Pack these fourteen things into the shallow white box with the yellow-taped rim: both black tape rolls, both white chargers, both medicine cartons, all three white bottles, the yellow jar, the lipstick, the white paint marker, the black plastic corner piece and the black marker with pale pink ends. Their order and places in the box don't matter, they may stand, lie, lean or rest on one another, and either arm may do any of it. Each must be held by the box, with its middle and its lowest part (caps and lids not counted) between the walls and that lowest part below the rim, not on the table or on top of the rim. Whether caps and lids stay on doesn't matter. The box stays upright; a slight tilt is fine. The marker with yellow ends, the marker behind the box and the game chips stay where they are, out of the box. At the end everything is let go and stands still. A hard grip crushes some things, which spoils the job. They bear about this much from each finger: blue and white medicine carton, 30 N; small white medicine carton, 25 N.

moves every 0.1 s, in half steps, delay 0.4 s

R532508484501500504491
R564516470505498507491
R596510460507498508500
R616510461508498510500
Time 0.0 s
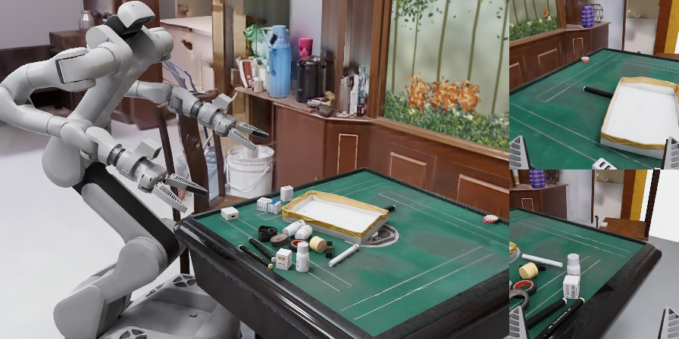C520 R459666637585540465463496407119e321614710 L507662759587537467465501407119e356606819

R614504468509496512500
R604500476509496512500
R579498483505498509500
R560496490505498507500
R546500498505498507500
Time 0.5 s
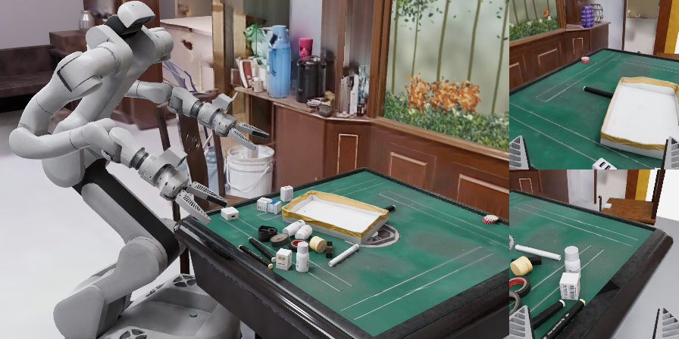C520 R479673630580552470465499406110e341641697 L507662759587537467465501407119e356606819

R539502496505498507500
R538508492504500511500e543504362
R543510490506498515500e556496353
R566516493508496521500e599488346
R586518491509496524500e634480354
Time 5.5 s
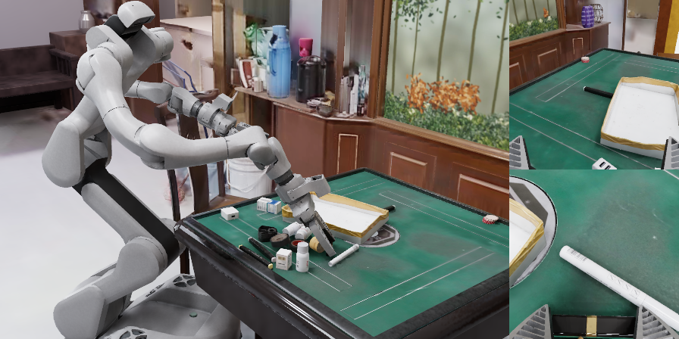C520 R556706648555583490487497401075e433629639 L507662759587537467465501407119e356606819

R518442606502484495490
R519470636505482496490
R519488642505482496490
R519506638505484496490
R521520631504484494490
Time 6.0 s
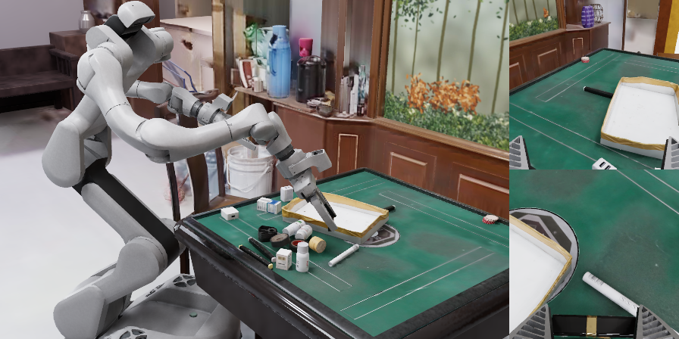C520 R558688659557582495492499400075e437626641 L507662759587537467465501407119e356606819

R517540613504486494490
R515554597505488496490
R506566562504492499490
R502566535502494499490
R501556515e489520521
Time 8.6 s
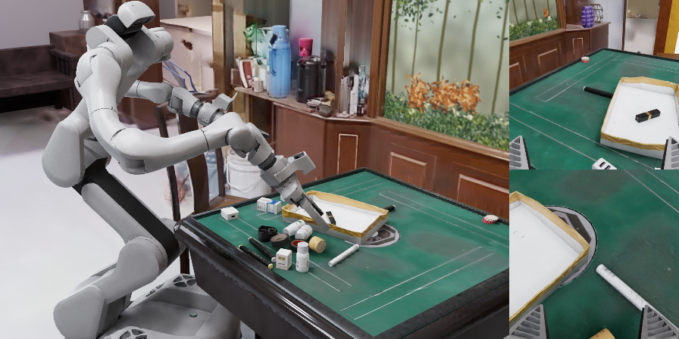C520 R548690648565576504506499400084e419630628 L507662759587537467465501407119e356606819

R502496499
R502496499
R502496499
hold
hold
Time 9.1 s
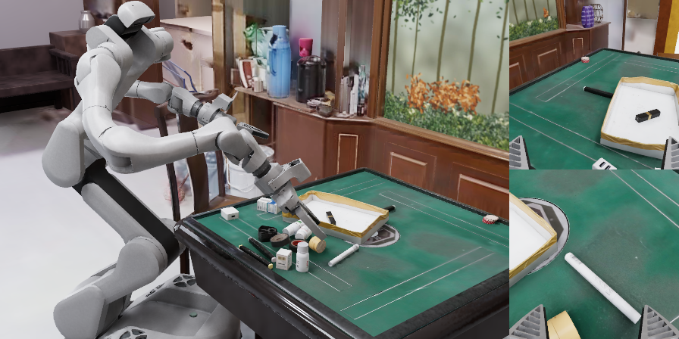C520 R546691641565576503506498400084e414628623 L507662759587537467465501407119e356606819

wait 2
R522518502500500500471
R544536505500500500471
R558548508500500500487
R565546508
R558544508
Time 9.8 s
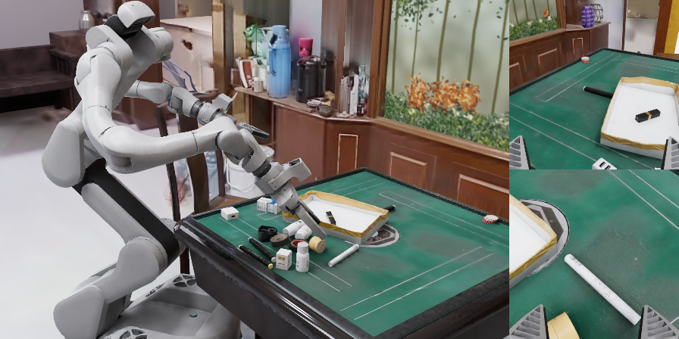C520 R548692641566575503506498400068e416629624 L507662759587537467465501407119e356606819

R554540508
R543536506
R536530506
R527526503
R522520502
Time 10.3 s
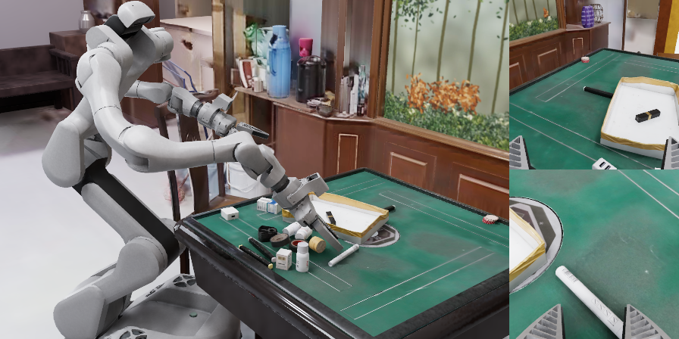C520 R562704642566575503506498400054e426630632 L507662759587537467465501407119e356606819

R511512502
R505504502
hold
hold
hold
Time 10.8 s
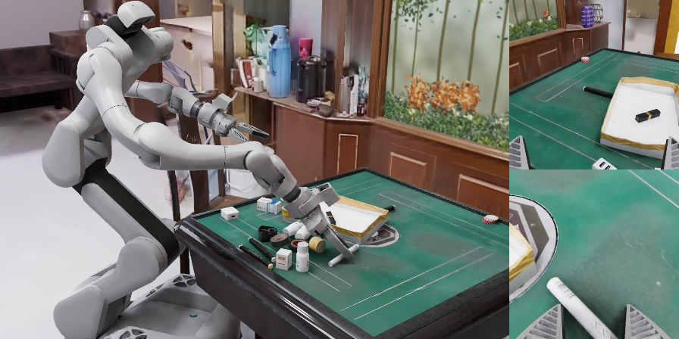C520 R568710643566575503506499400054e432629638 L507662759587537467465501407119e356606819

R497504499
hold
hold
R499500498500500500460
R499500498500500500460
R499500498500500500465
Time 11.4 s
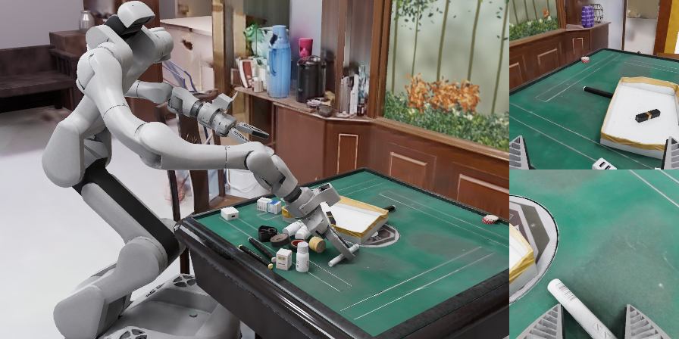C520 R568710643566575503506499400054e432629638 L507662759587537467465501407119e356606819

R497504499499500503486
R498502501501500502487
R498502501501500502487
R498502501500500500487
hold
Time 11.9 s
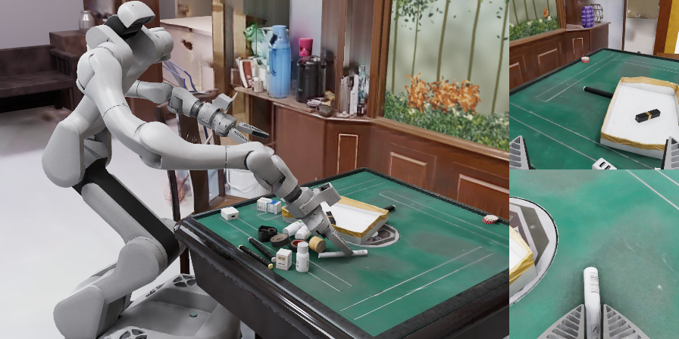C520 R568709643566575503506498400013e432629638 L507662759587537467465501407119e356606819

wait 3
R498462501
R498420501
R511388534501494497490
R518380566503488497490
R524396604504484494490
R529412624505482492490e533490532
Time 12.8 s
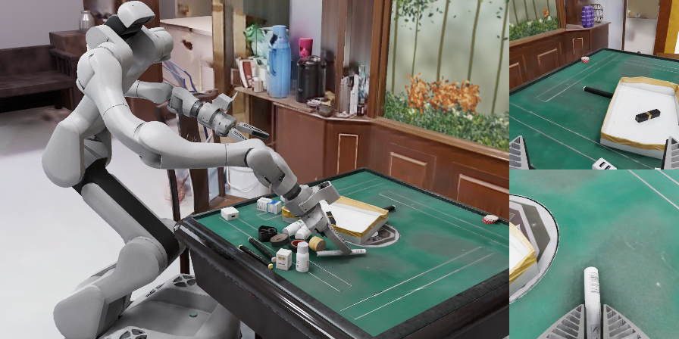C520 R567704643565576502506498400013e433628637 L507662759587537467465501407119e356606819

R527432641506480493490e535496542
R526446644504480494490
R524478640504480492490
R525506630505480490490
R516558577504488494490
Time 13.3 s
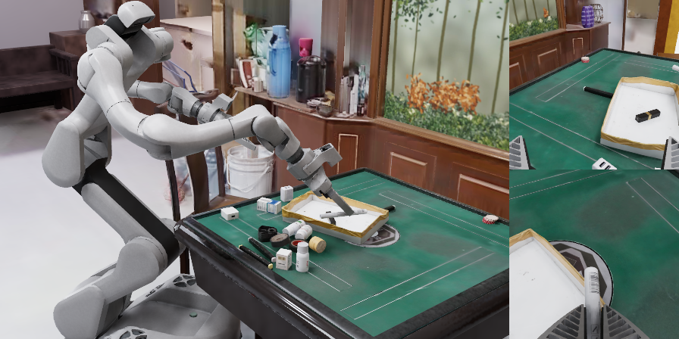C520 R571683667566574513519501402013e438624639 L507662759587537467465501407119e356606819

R508598527
R503604503
R503586503
R504560505
R502546506e493518526
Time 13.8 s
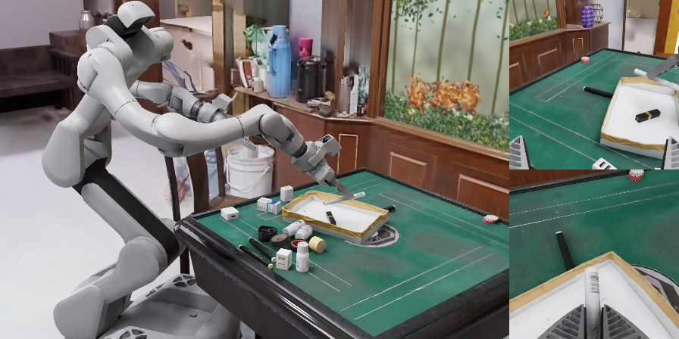C520 R575692691567571523531501405013e442626649 L507662759587537467465501407119e356606819

R504520505e496512518
R503504507
R501498504
R501498504
hold
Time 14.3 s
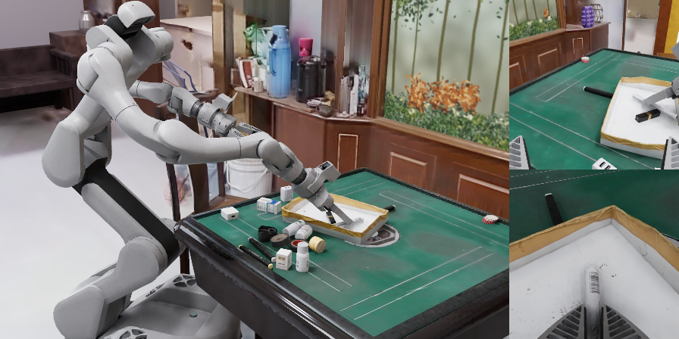C520 R575707691567571523531501405013e440631653 L507662759587537467465501407119e356606819

hold
R501498502
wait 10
R499466496500500500514
R495432491499500503511
R464414460492500512509
R434414431486502520500
R413430409485502523500
R403446406485500523500
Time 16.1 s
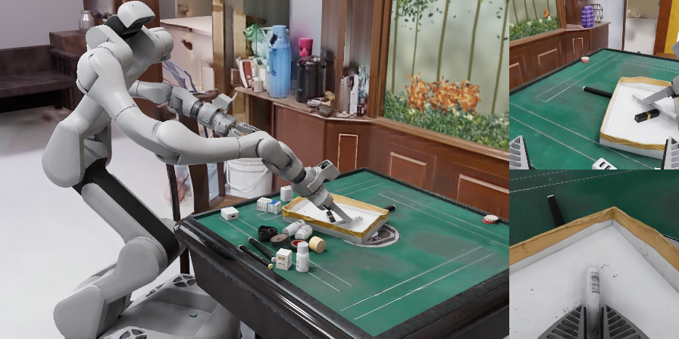C520 R574702691566571523531502405021e439630651 L507662759587537467465501407119e356606819

R398462399485500523500
R397468402487502522500
R397474400486502520500
R402470387483502517500
R405466382485504516500
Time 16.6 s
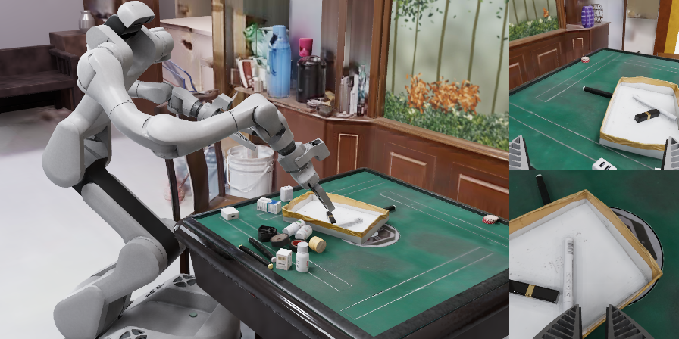C520 R552686670551585514530497405022e438621637 L507662759587537467465501407119e356606819

R405466382487504516500
R404470384486504514500
R404470391488502515500
R403474393488502515500e436412443
R409466389487504511500
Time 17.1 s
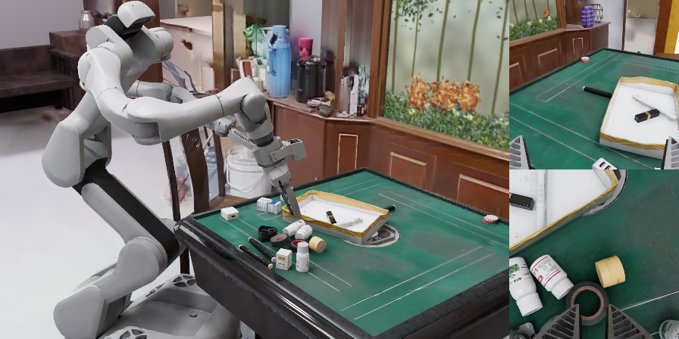C520 R524682647534594504530493405022e429607619 L507662759587537467465501407119e356606819

R413466392488504509500
R407474394489502511500
R408474396490502508500
R413470398491502505500
R426476415495502504500
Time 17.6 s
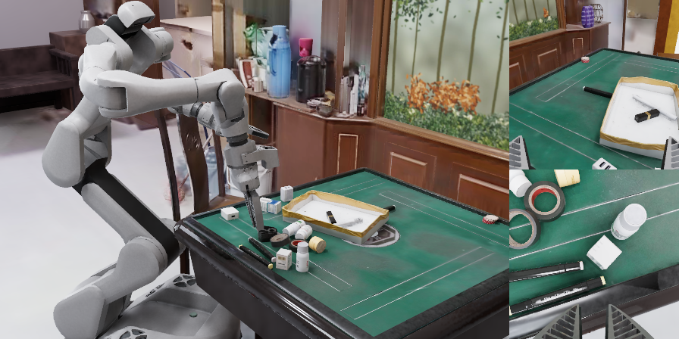C520 R496680622518598495530490405022e413589605 L507662759587537467465501407119e356606819

R442476430
R473484461
R495490491
R504496499
hold
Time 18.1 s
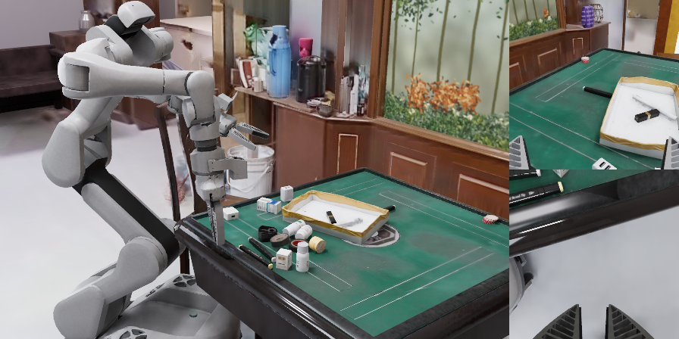C520 R472677599510599489531487406022e396579601 L507662759587537467465501407119e356606819

hold
Le512494527
Le526488552
Le536482563
Le541480566
Le547478568
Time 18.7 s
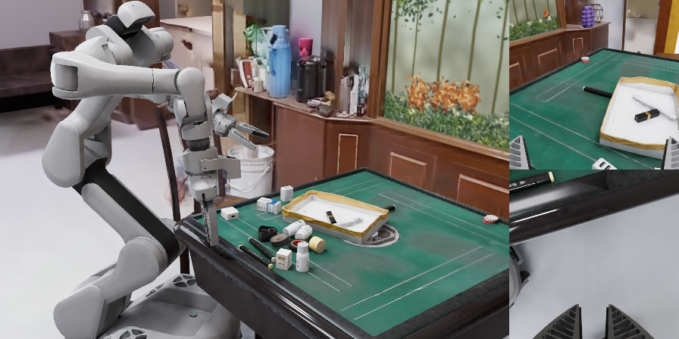C520 R472676597511599490530487406022e392579601 L508662759587537468465501406119e357606821

Le554476572
Le561474571
Le567472571
Le572472567
Le575470564
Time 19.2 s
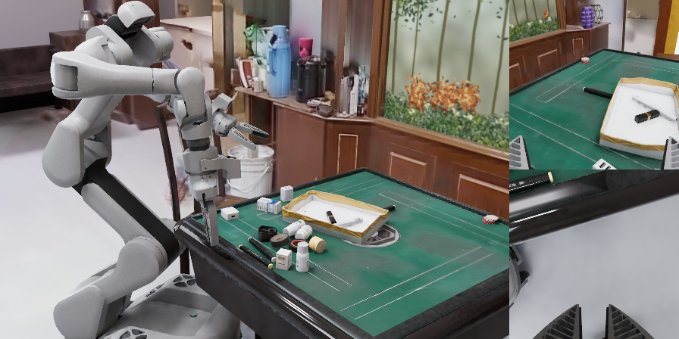C520 R472676597512599490530486406022e392579601 L507662759587537467465501407119e365602833

Le578470561
Le583470557
Le585470552
Le588470546
Le590468541
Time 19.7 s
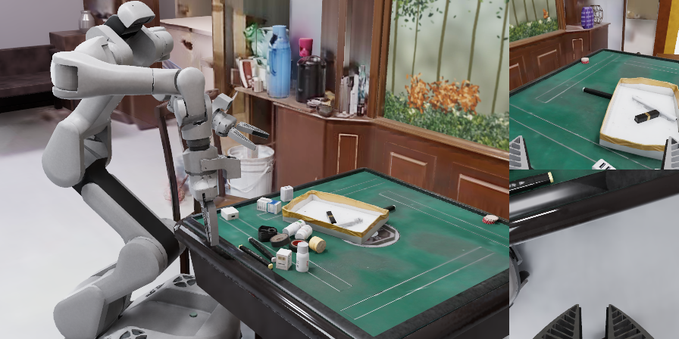C520 R472676597512599489530486406022e392579601 L507662759587537467464501407119e377597845

Le593468538
Le595470531
Le597470526
Le598470521
hold
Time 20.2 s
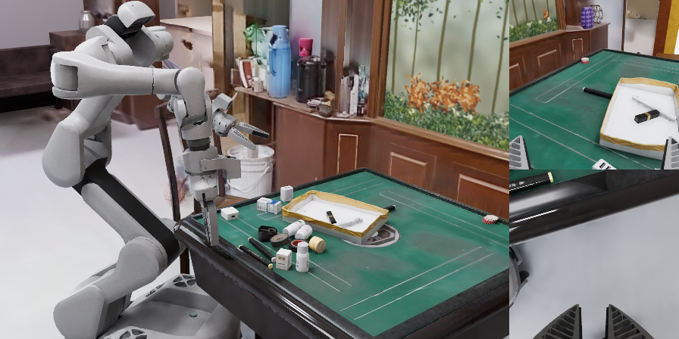C520 R472676597512599489530486406022e392579601 L507662759587537467464501407119e392592854

hold
L503500503
L503498503
hold
hold
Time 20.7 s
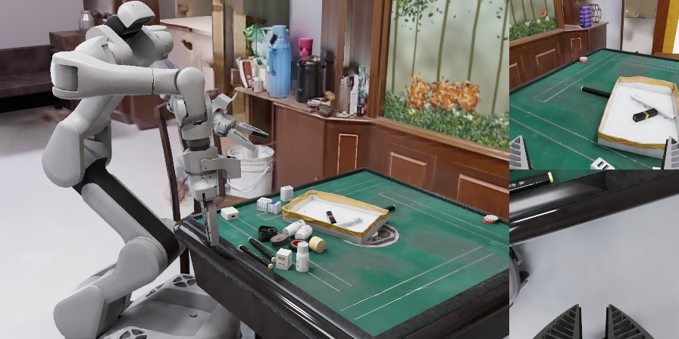C520 R472676597512599489530486406022e392579601 L507662758587537467464501407119e405587857

hold
hold
hold
hold
hold
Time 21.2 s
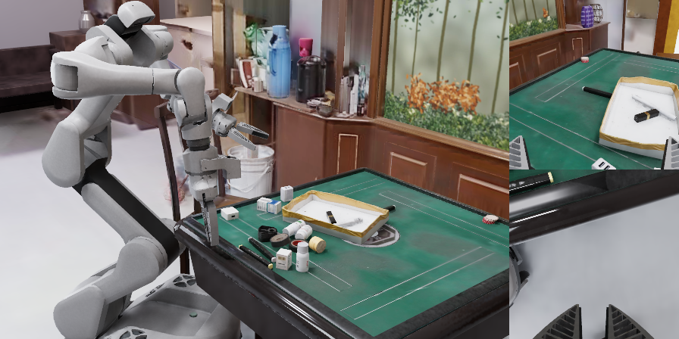C520 R472676597512599489530486406022e392579601 L507662759587537467464501407119e408587858

L536508493500500500460
L573514484500500500460
L605512461501502497460
L620510445500502496485
L610506427529516491493
L596498420557528487500e663518456
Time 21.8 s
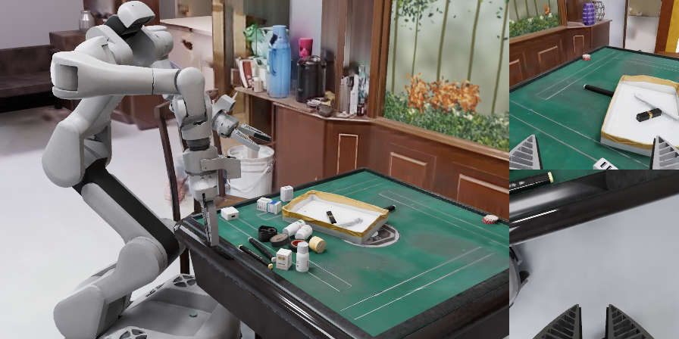C520 R472676597512599489530486406022e392579601 L513665758586539468465500406074e415590857

L566492424563532487500e643504453
L559480435561532486500e620510451
L554470439559536487500
L550470439559538487500e593556440
L545468436561540486500e596566426
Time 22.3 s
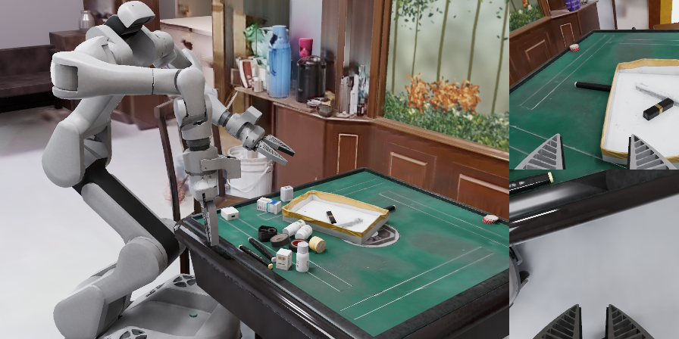C520 R472676597512599489530486406022e392579601 L532675744582548469453525415058e443601850

L534474430562542488500e610556406
L531468435553540489500e629484410
L532464443543534488500e632418419
L540458458538530488500e623380424
L543456461538532488500e612362416
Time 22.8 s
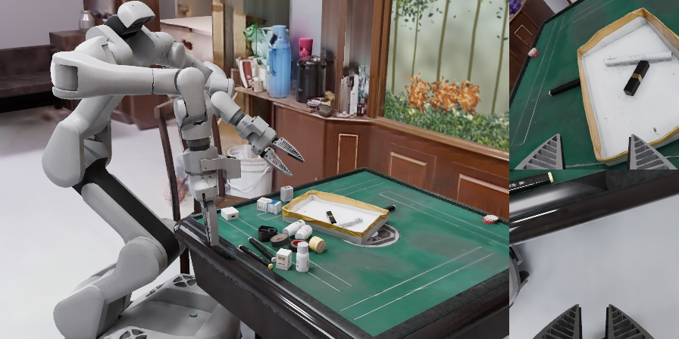C520 R472676597512599489530486406022e392579601 L536679734574561472434560455058e467606836

L540458453544538486500e608340394
L535460444551546488500e597316366
L530462431557556487500e579298338
L530462425563564487500e551294321
L529460417565570484500e512284308
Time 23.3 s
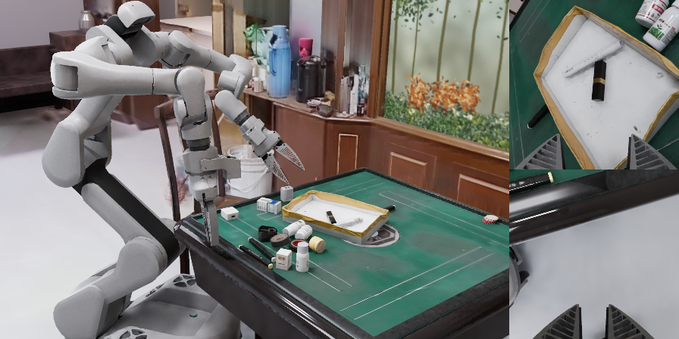C520 R472676597512599489530486406022e392579601 L535681724567569473427568494058e491591815

L519464414563572487500e470290300
L504472401562580490500e427306299
L491480390564588493500e398342307
L477488381563594496500e390390332
L465498378559594497500e399442360
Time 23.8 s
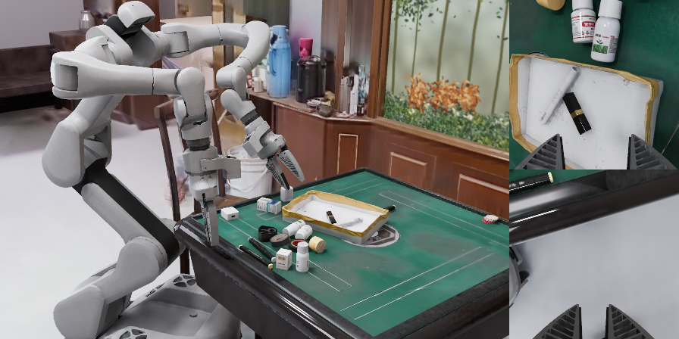C520 R472676597512599489530486406022e392579601 L534682710556580477439558554058e499558781

L454506381549586501500
L446516384542576504500
L449520397531562503500
L445522405523550504500
L456520427516534503500e502554465
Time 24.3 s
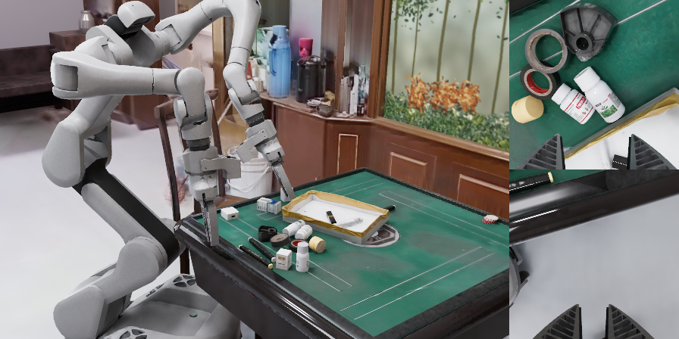C520 R472676597512599489530486406022e392579601 L527682681539590482501519598058e482536745

L464518443511524502500e511552479
L483518478505510502500
L494510496
hold
L504500500
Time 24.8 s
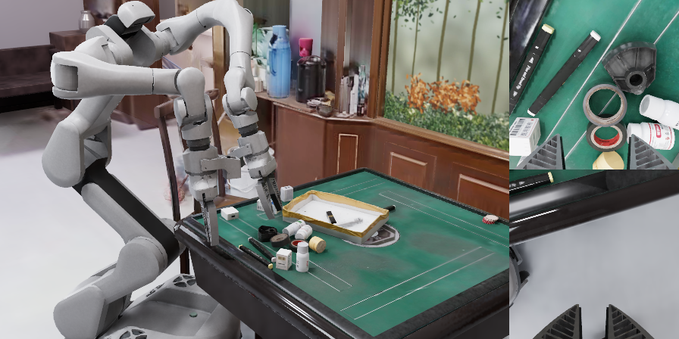C520 R472676597512599489530486406022e392579601 L516685658530594486540501592058e476544731

L504500500
hold
hold
L504528500500498500466
L508558499500496500466
L507572495500494500484
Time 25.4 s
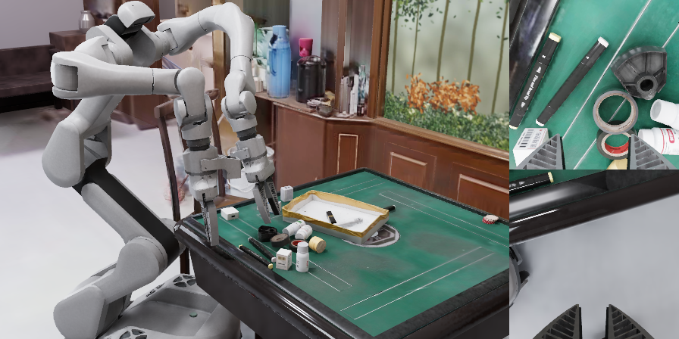C520 R472676597512599489530486406022e392579601 L515686657530594486541501591058e477548730

L506572493500494500505e524576495
L506562493e527572503
L507560502501494504500
L506542500
L504534500
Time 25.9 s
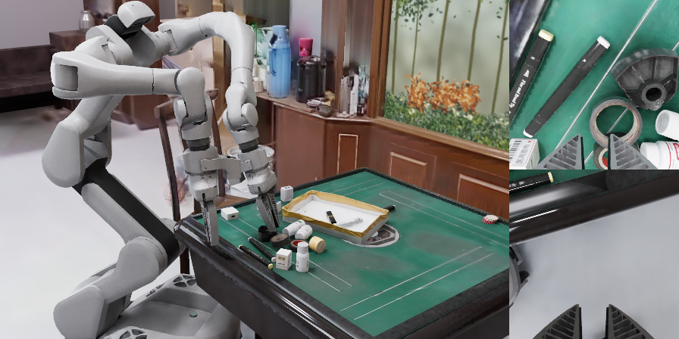C520 R472676597512599489530486406022e392579601 L518698656531594486539500592023e478556728

L502518499e511526507
L497508499e512514508
L498506507
L501502504
hold
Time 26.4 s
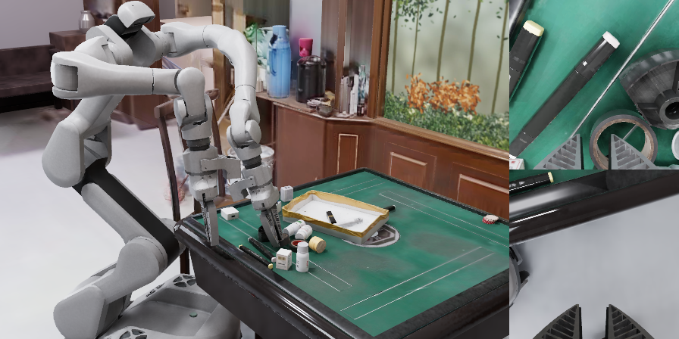C520 R472676597512599490530486406022e392579601 L520707655531594487537501593023e480567727

hold
hold
hold
hold
hold
hold
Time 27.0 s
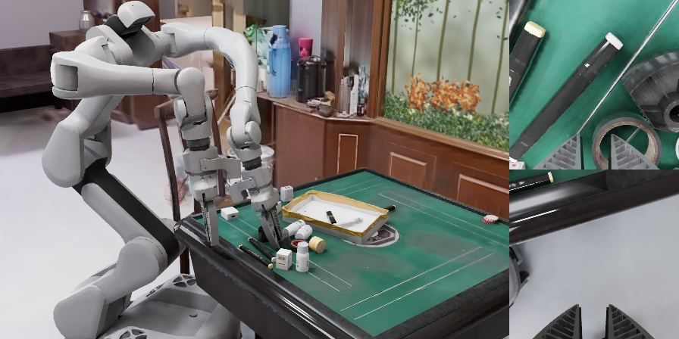C520 R472676597512599490530486406022e392579601 L520708656530594488537501593023e481569728

L498500501500500500477
L498500501500500500477
L500500500500500500494
L500500500500500500494
L500500500500500500494
L501464502
L501428502
L523412534503504503494
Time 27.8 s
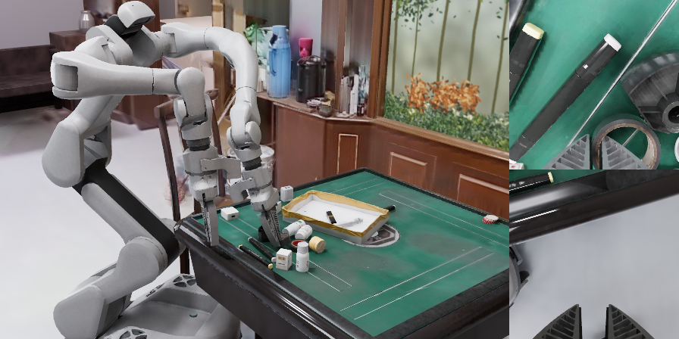C520 R472676597512599490530486406022e392579601 L519708656530595488537500593007e482566729

L544416573509510507494e543434569
L558430600510510509494e548444583
L562446609510510509494
L561456612509510507494
L562458609507510508494
L561464612508510510494e528482575
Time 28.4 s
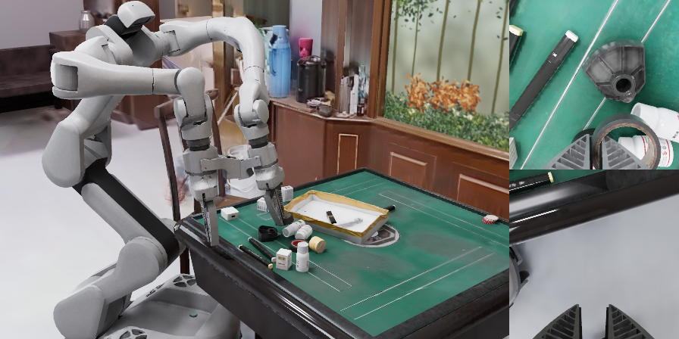C520 R472676597512599490530486406022e392579601 L525691669525597492542497591007e487555739

L561468614508510510494e526494571
L560480616508510510494
L558486617509510512494
L556506609509510512494
L551530603511510511494
